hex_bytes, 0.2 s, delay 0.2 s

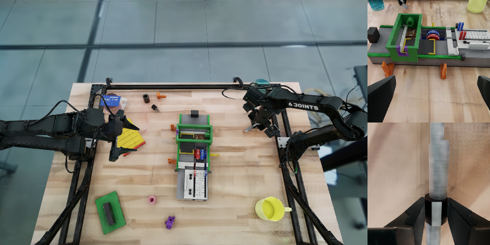R 331 904 400, 0 100 -1, 54 0 -84, 20. L -188 741 271, 84 54 1, 1 0 -100, 80. Camera 937, -1 91 42, 100 1 0

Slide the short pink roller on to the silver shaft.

7D07F27E0800800800FFF800800800800800800000
